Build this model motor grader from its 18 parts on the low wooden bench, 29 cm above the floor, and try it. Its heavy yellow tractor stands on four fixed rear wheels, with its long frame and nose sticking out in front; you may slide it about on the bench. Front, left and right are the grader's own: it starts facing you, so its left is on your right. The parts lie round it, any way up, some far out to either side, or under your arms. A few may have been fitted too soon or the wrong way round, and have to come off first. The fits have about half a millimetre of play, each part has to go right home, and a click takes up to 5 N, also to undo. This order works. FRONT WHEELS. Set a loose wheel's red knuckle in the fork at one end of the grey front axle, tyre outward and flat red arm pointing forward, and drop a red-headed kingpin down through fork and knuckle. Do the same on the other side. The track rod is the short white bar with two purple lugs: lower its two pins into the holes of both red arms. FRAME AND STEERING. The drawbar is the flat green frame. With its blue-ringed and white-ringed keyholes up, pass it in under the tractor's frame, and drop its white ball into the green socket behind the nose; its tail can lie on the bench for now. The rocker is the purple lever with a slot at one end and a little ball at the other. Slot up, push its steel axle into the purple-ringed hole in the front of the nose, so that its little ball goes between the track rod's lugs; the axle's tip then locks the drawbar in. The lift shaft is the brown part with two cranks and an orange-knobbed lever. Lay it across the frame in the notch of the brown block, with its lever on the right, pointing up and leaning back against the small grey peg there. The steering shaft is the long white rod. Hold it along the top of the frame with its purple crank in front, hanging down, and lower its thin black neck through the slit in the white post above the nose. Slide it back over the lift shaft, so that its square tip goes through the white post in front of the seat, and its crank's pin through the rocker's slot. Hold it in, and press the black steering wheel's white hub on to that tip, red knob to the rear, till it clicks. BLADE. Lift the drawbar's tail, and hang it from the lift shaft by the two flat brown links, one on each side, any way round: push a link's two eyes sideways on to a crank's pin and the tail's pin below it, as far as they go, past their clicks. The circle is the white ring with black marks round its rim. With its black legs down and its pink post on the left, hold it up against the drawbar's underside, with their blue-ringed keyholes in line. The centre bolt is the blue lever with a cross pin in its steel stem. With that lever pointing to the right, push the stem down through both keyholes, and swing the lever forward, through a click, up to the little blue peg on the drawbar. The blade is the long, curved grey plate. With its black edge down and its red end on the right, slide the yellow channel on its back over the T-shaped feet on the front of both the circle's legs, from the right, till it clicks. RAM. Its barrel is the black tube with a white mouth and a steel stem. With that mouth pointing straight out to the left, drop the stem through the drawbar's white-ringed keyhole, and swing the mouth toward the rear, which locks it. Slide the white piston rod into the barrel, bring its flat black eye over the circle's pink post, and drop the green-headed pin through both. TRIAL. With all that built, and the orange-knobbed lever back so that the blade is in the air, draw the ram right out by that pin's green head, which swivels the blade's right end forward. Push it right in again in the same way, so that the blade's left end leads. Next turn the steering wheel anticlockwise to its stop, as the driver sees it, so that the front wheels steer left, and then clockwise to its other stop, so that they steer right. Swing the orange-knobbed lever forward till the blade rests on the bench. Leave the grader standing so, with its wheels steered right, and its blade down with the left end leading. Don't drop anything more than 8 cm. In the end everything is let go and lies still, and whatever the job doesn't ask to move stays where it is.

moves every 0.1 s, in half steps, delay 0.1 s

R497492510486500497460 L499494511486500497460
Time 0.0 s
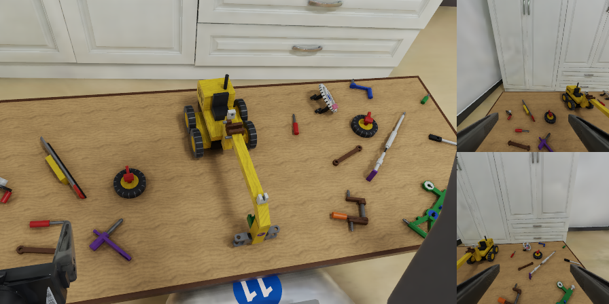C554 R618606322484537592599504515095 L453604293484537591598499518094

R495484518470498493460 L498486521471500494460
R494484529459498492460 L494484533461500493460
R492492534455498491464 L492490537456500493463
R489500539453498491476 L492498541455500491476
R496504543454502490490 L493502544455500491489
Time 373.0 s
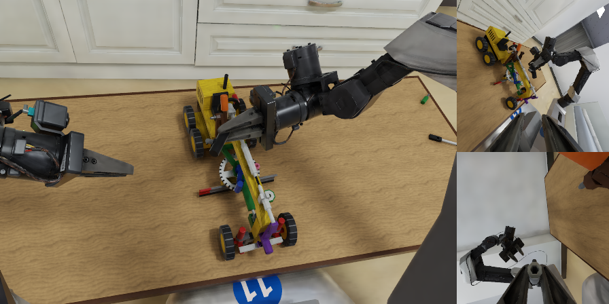C554 R513624345409511460518597485015 L479612318587547516549418471025

R568516521476516472490
R569516515476516472490
R568514512476516472490
R566514507476516472490
R565514504476516472490
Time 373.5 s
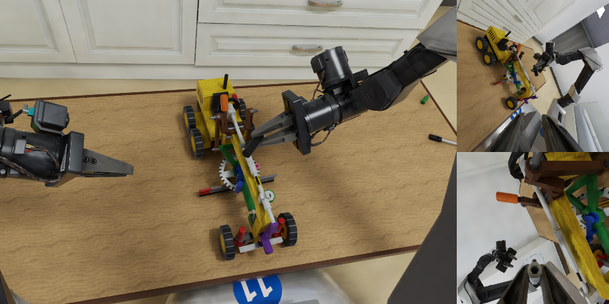C554 R528629347409525466538584462015 L479612318587547516549418471025

R564514499475516474490
R563514496473516473490
R558514492473518473490
R556514491475518474490
R553516484478516473490
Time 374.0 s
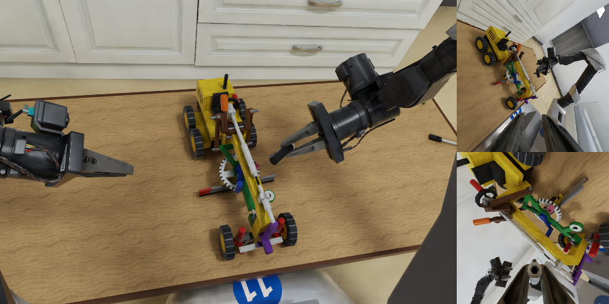C554 R542634345413539470549562438015 L479612318587547516549418471025

R551516484476516472490
R543518482478518473490
R539520482478520473490
R526524480481518472490
R515528483484518474490
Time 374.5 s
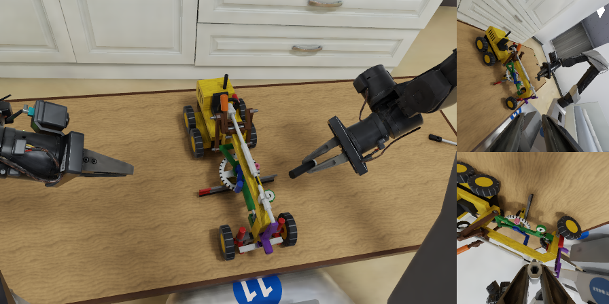C554 R552639341420554473550534420015 L479612318587547516549418471025

R494536486489522474490
R480544487489524474490
R469538486492522480490
R469534486494518486490
R472526485497514489490
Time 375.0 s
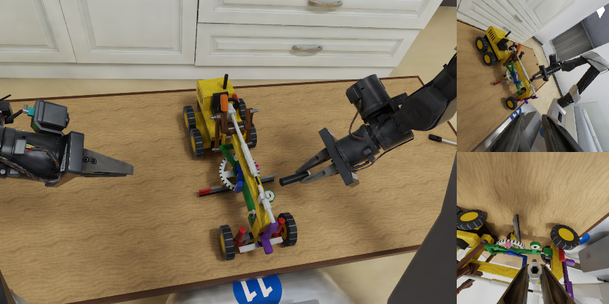C554 R550648341428568485535516408015 L479612318587547516549418471025

R480518487497508492490
R484514487
R485514490499502497490
R486514493
R487514491498502499490
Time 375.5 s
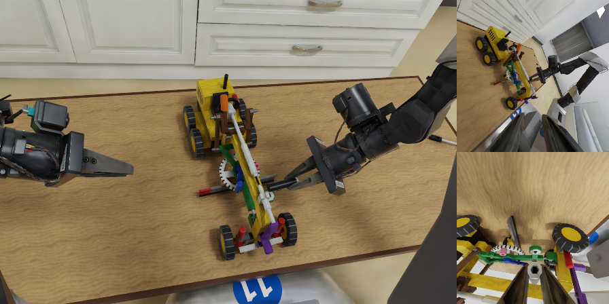C554 R546652340431571489529513405015 L479612318587547516549418471025

R488514492
R490514493499502497490
R493512492
R495506493
R498502495
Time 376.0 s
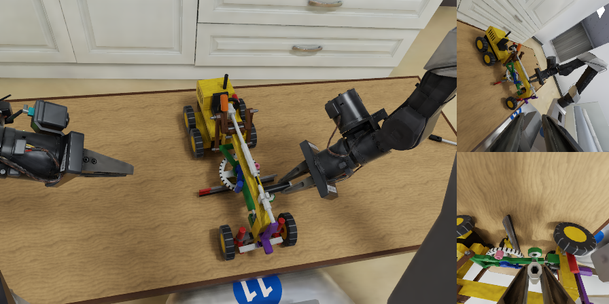C554 R544655339431572489528513405015 L479612318587547516549418471025

hold
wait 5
R501504503501500503490
R503510504502500505490
R505514503500500504490
R506516501498500504490
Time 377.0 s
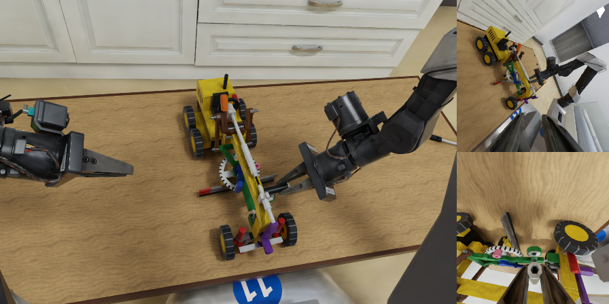C554 R543655338430570490528514405015 L479612318587547516549418471025

R505512503
R504510502
R503508504
R501506503
R500508504
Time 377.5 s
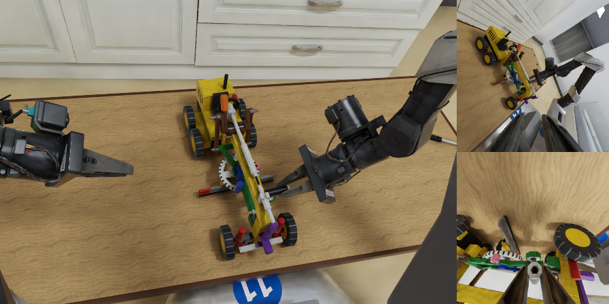C554 R543657338429569489528513405015 L479612318587547516549418471025

R499508506
R500506504
R503506504
R503506504
R503506504
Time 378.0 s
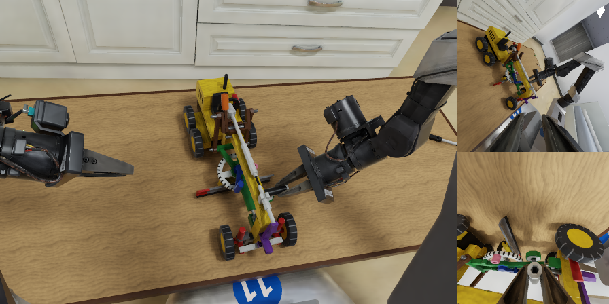C554 R543657339428569489528513405015 L479612318587547516549418471025

R503504504
R503504504
R503504504
R504504502
R502504501
R502504501
R502504501
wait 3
R502494501
R501488503502500501490
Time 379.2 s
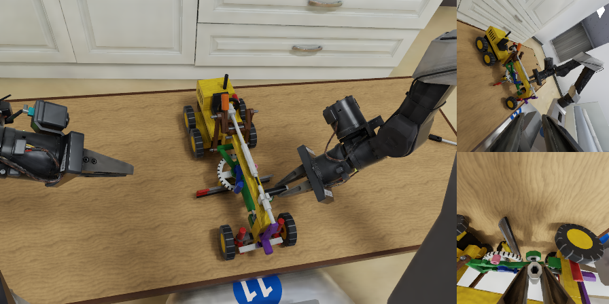C554 R543658339428569489528513405015 L479612318587547516549418471025

R499484502
R495476497499496506490
R492476498499496506490
R492478498499498506490
R491482500501498507490
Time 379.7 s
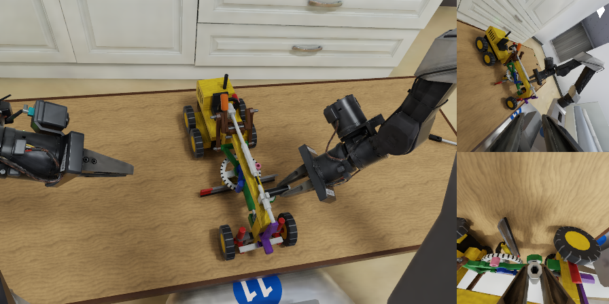C554 R544658339430570488528512405015 L479612318587547516549418471025

R492482498501498507490
R492482498501498507490
R491482500501498507490
R494486499
R496494495
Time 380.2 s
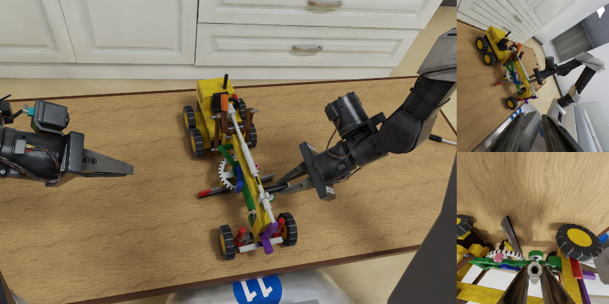C554 R543656339429569489528514405015 L479612318587547516549418471025

R497496496
hold
hold
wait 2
R504506497
R505512494
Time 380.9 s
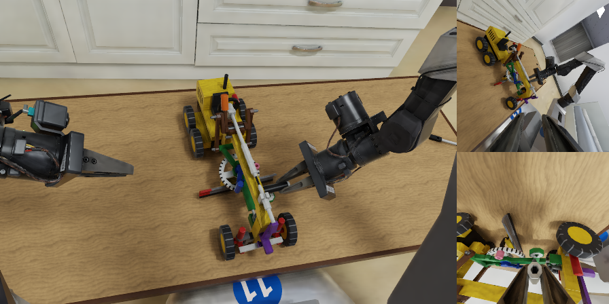C554 R543655339428568489528514405015 L479612318587547516549418471025

R505512494
R505508496
R503504499
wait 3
R500504504
R499504506
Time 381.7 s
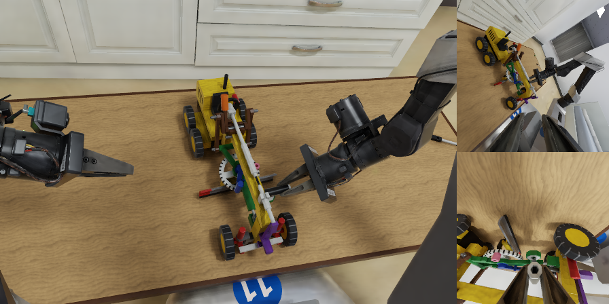C554 R543657338428568488528514405015 L479612318587547516549418471025

R499504506
R497504505
R498504504
R499504502
R497506501
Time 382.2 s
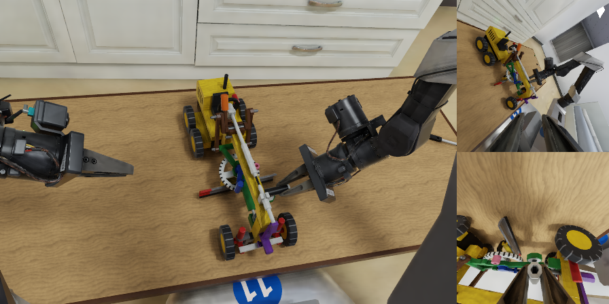C554 R543658339428568488528514405015 L479612318587547516549418471025

R497506501
R498504499
hold
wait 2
R497506501
R497510501
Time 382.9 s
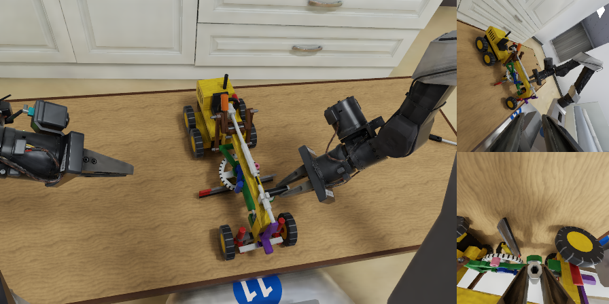C554 R543658339428568488528514405015 L479612318587547516549418471025

R499514502
R499514502
R500510500
R498504499
hold
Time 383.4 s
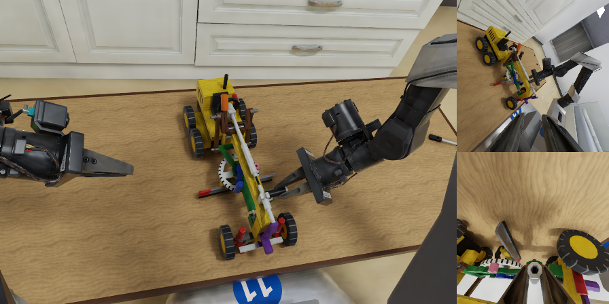C554 R543661339428568488528514405015 L479612318587547516549418471025

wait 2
R499500502501486498490
R498500504501470498490
R497500505499466497490
R498500508498468495490
R496500507500468496490
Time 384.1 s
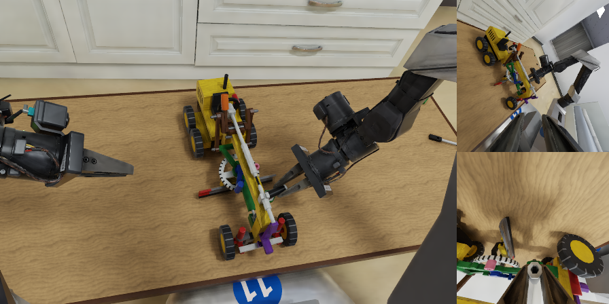C554 R543661340432570476547515413015 L479612318587547516549418471025

R495500506500466496490
R494502504500466496490
R492502503500466496490
R494502504501464494490
R492502503501464494490
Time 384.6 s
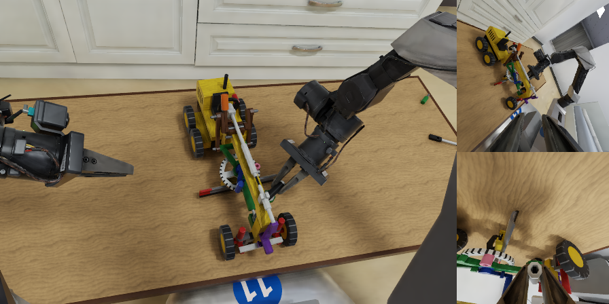C554 R542660341446573458571514431015 L479612318587547516549418471025

R492504503500466496490
R490504502500466496490
R492504503501466494490
R491506500501464494490
R494506499499478497490
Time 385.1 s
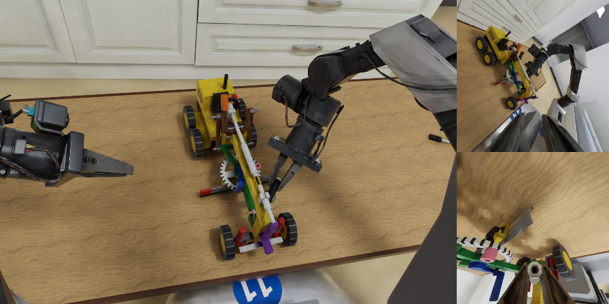C554 R541660342464575445590511457015 L479612318587547516549418471025

R495508497498494499490
R499504497
hold
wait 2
R499500497500500500514
R498500499500500500513
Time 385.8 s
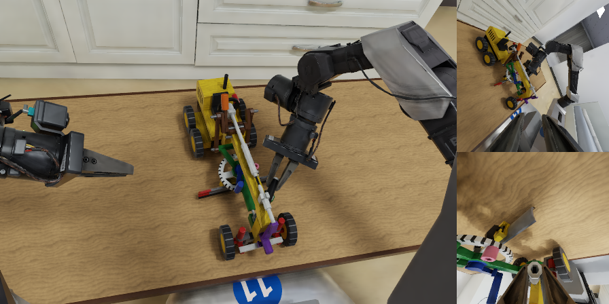C554 R541660342468576443592511463016 L479612318587547516549418471025

R500500500500500500510
hold
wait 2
R503490508
R508484515
R512474524
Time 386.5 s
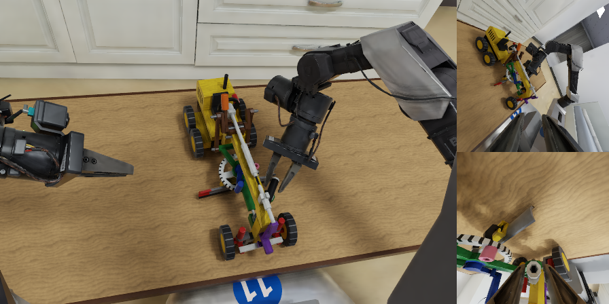C554 R541660342468575442592510463026 L479612318587547516549418471025

R516466531
R531480550512496506506
R542496562520490513506
R537502550514494507500
R542510549514492507500
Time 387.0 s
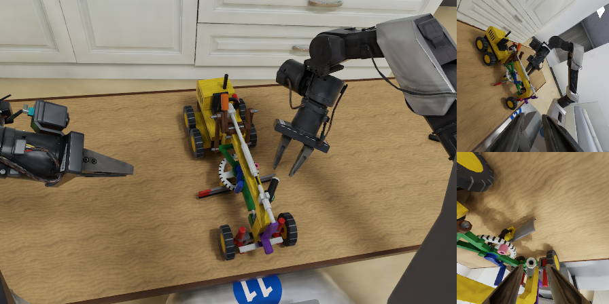C554 R546655350467577446594518469032 L479612318587547516549418471025

R548518551520486513500
R542518544516490508500
R550516546517490506500
R555516551520484508500
R548514543517488506500
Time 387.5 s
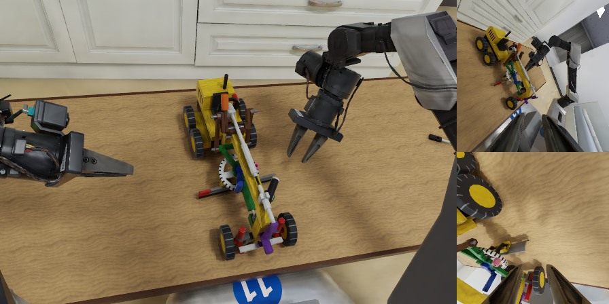C554 R556659360467582453594530486032 L479612318587547516549418471025

R553514545517490506500
R559514548520484508500
R553512541518488505500
R558512541517488502500
R564512542521482504500
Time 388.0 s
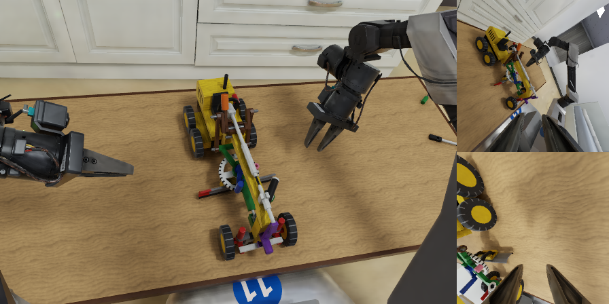C554 R567662370467586462593538505032 L479612318587547516549418471025

R555510537516486504500
R561508538517488502500
R568510539519482503500
R560508536517486502500
R566508534516488499500
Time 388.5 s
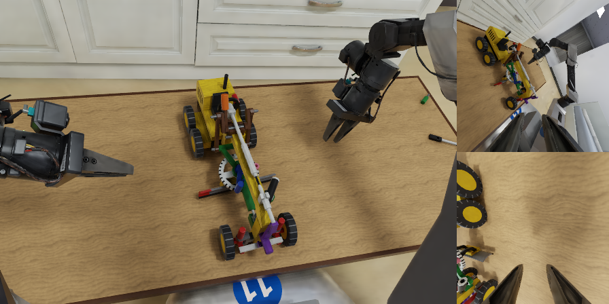C554 R580664378469590469588540526032 L479612318587547516549418471025

R570506534518482500500
R566504529516484499500
R570504529517486497500
R575504529517480497500
R568502526514484498500
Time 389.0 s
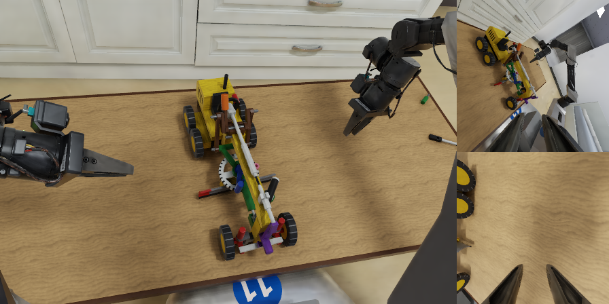C554 R592666384472593477582536545032 L479612318587547516549418471025

R572502526515486497500
R578502524516480495500
R572500521513482496500
R573500520512484495500
R579500518514480494500
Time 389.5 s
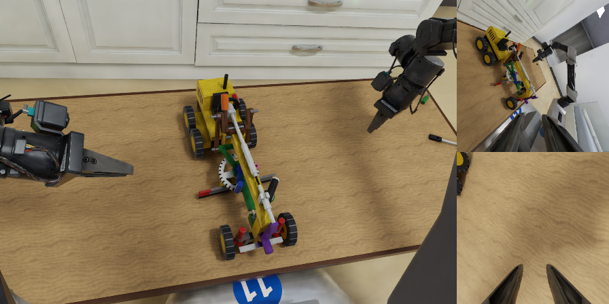C554 R608667389477596484572528563032 L479612318587547516549418471025

R574500518514482494500
R577498512511484492500
R581496512511480492500
R577496512511482492500
R579494509511482492500
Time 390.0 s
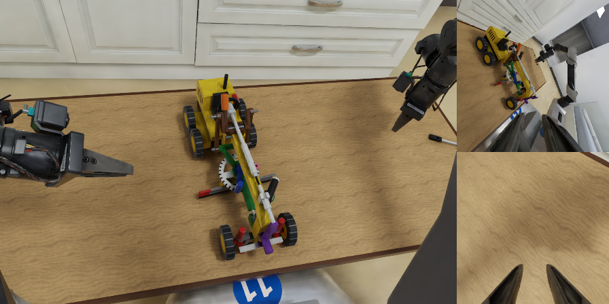C554 R626667393484598491557517580032 L479612318587547516549418471025

R582494506512480490500
R579492504509482491500
R580490503507482490500
R579492500507482490500
R572492499507484490500
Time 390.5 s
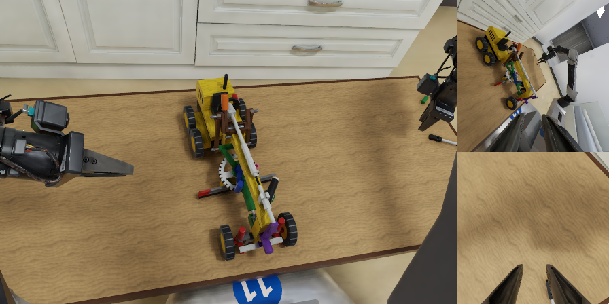C554 R642665394492600497540507591032 L479612318587547516549418471025

R552494500504490493500
R540502496503494495500
R535510498503492495500
R532514494501492494500
R528514494500494496500
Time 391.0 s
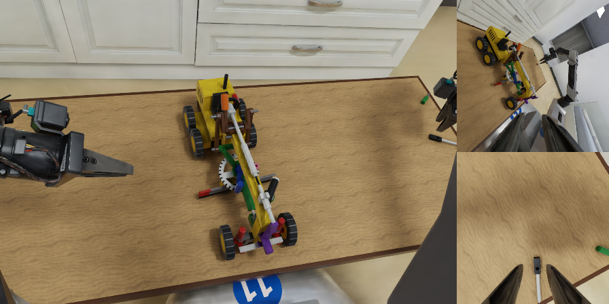C554 R652665395497600500531501595032 L479612318587547516549418471025

R523512494
R521510495499498497500
R520510497499496497500
R520510497501496498500
R520510497502496496500
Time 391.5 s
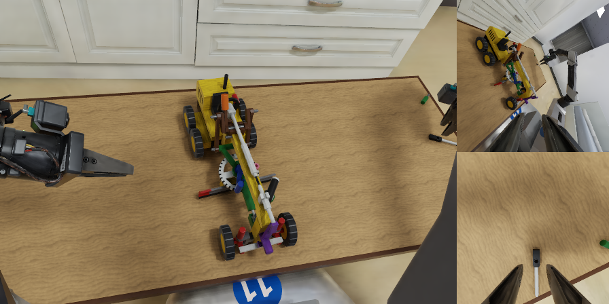C554 R657668394499600500526501596032 L479612318587547516549418471025

R515504497
R509502496
R505500498
R504498500
R504500500
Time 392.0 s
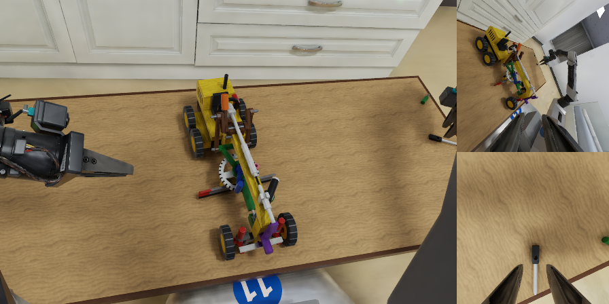C554 R658669393500600500525500597032 L479612318587547516549418471025

R504500500
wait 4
R497514501
R497524501499502502500
R496530500
R494530499
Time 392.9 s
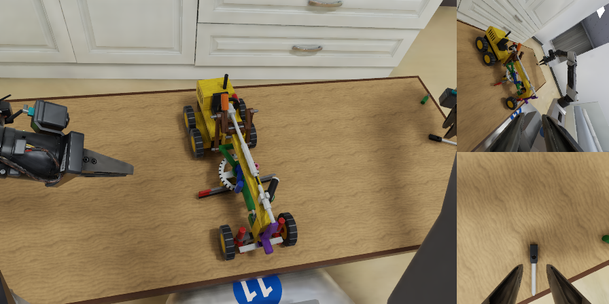C554 R659671394500600501525499597032 L479612318587547516549418471025

R495520502
R495516502
R495516502
R496518500
R496518500
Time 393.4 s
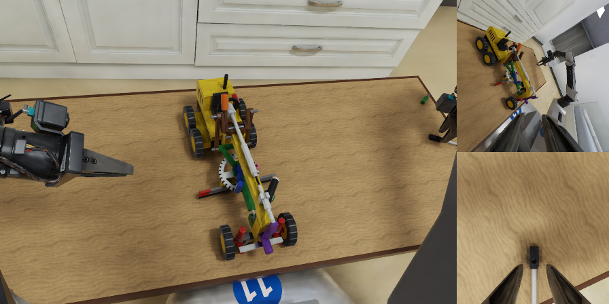C554 R660675394500600500526500597032 L479612318587547516549418471025

R494516499
R494512499
R495506502499502502468
R496504500499502502468
R496504500499500502481
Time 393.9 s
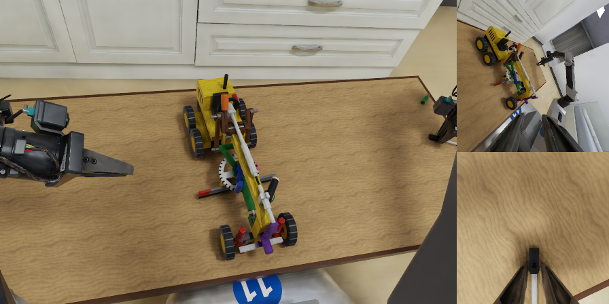C554 R660677394500600500526500596016 L479612318587547516549418471025

R496502500499500502488
R496502500499500502488
R496502500500500500488
R496502500
R496502500
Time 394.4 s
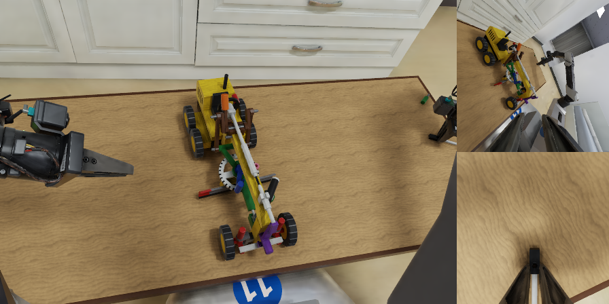C554 R660677394500600500527500596013 L479612318587547516549418471025

R496502500
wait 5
R486474502500504500490 L491506509493506501500
R475448505502510501490 L480512517484510501500
R478450509502506501490 L483514516485508499500
R466462518505512498490 L499524520480508499500
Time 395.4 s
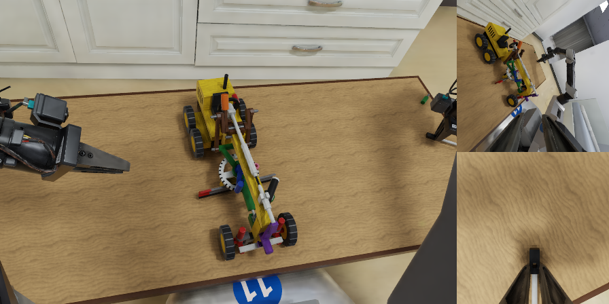C554 R656674393499600499530501595013 L477612320587548510548417473025

R445480519505524498490 L510532523476512499500
R433486517504522500490 L518532527477516497500
R426486516506520501490 L526540524475516496500
R426488514506522501490 L533546524474518498500
R429488511504520502490 L535544520478518500500
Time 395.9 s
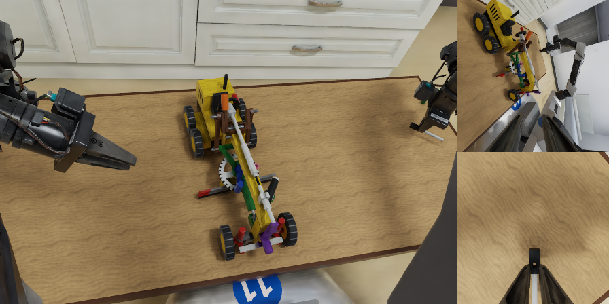C554 R642671396498600502550499587013 L479619325588548494547413484025

R428488508504520502490 L541548517477518502500
R427488507504522502490 L548552516476518503500
R431488503504520502490 L547548513479518502500
R431486503505518503490 L552550509480518503500
R433486499505522503490 L558554505478518507500
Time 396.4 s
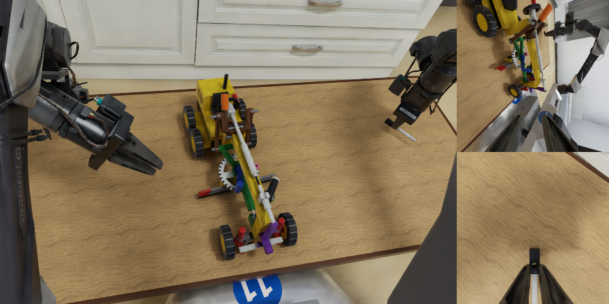C554 R627671397496600503566500575013 L486629330585548476548412493025

R433486499505522503490 L563556503478520507500
R432484497504520505490 L565554500481520506500
R433484495504520505490 L566556494481518506500
R434482493504520505490 L568556490482518509500
R458486499504512502490 L546536490488512505500
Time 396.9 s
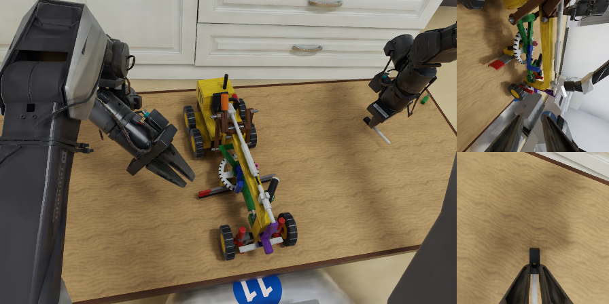C554 R609669395494600507582501557013 L500642331576548457554416501025

R459484497504512502490 L548534486491512504500
R452484493503520504490 L553540484488512510500
R443482489504522505490 L565546482488514510500
R458486494503510504490 L547534484491512504500
R454484490503512504490 L534524486494510504500
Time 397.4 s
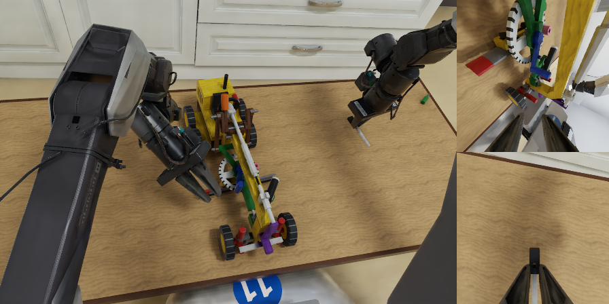C554 R597668392492599509590504544013 L512651329569549446560420504025

R444482487504524506490 L528522490495506506500
R446480483504520506490 L526518489495506504500
R438478480503520508490 L517510489
R437476479503526508490 L507504495
R445478481503518508490
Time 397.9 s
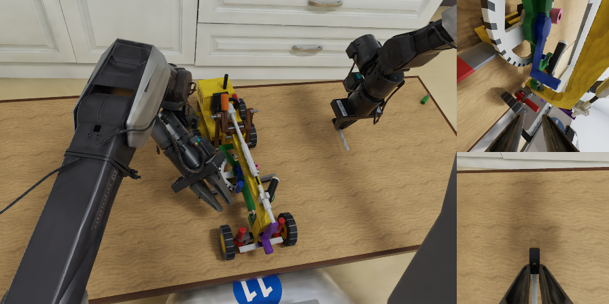C554 R585666387488599511597509524013 L516655327565549442562422504025

R442476477503518508490
R441476474502526510490
R449478476501518507490
R448476474500518509490
R444474469501526512490
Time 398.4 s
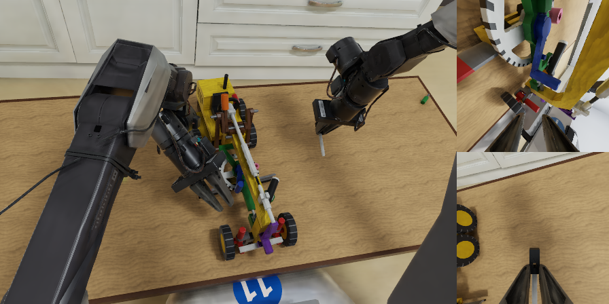C554 R571662381483598512599516504013 L517654327565549442562422504025

R453476474501518507490
R453474469500518509490
R450472465498526513490
R459476470500518509490
R462478474501514507490
